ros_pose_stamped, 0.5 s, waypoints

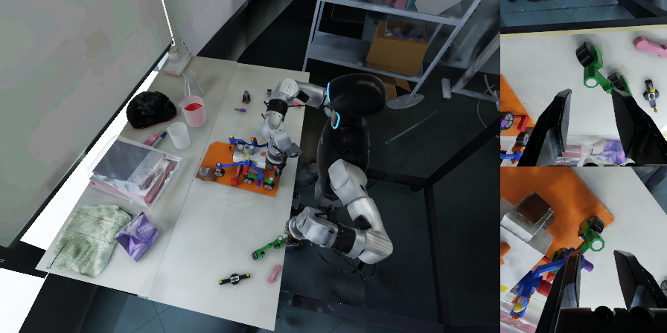R 196 61 125, 2 2 -100, -65 76 0, 29. L 130 272 114, 25 -3 -97, 12 99 0, 34. Camera 200 532 902, 9 -53 -85, -99 -16 0
right_pose: {position: {x: 0.1963, y: 0.0613, z: 0.1249}, orientation: {x: -0.345, y: 0.939, z: 0.007, w: 0.013}}
right_gripper: {position: 0.0288}
left_pose: {position: {x: 0.1303, y: 0.2724, z: 0.1140}, orientation: {x: 0.059, y: 0.990, z: -0.008, w: 0.129}}
left_gripper: {position: 0.0337}

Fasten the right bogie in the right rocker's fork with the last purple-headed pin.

right_pose: {position: {x: 0.2381, y: 0.0164, z: 0.1821}, orientation: {x: -0.134, y: 0.966, z: 0.220, w: -0.032}}
right_gripper: {position: 0.0299}
left_pose: {position: {x: 0.1303, y: 0.2726, z: 0.1141}, orientation: {x: 0.059, y: 0.990, z: -0.008, w: 0.129}}
left_gripper: {position: 0.0346}
